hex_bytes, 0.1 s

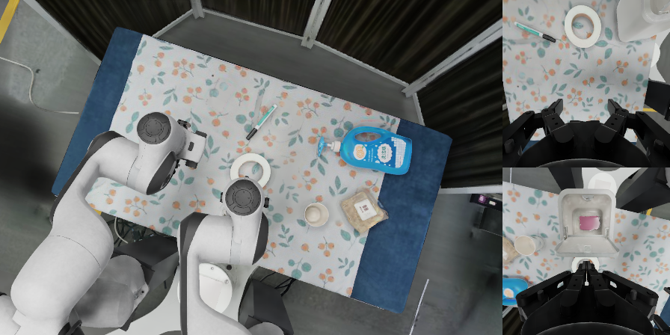R -15 1130 22, 0 100 0, -99 0 12, 2. L -196 1169 165, 0 100 1, -30 1 -96, 80. Camera 1372, 0 100 10, 100 0 0

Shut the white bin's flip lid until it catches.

8B480A80180580381CFEF8008008008008008000E9
